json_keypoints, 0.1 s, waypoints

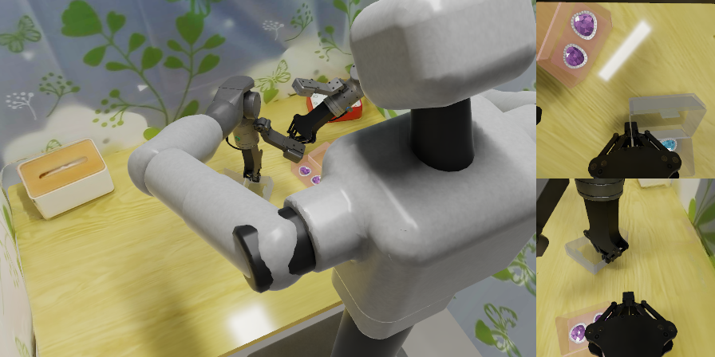R 487 -54 76, 4 81 -58, 100 -5 0, 0. L 449 50 28, -9 -10 -99, -76 66 0, 2. Camera -272 366 1043, 55 -27 -79, -43 -90 0
{"right": {"points": [482.2, -151.3, 145.2, 476.5, -53.1, 75.8, 496.5, -54.0, 75.7]}, "left": {"points": [459.5, 62.1, 146.4, 440.4, 56.9, 27.5, 456.9, 42.5, 27.5]}}

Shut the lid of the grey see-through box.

{"right": {"points": [482.7, -152.0, 145.2, 476.0, -54.9, 74.3, 496.0, -55.6, 74.3]}, "left": {"points": [473.1, 71.9, 147.9, 453.1, 54.0, 30.5, 470.8, 44.7, 30.6]}}
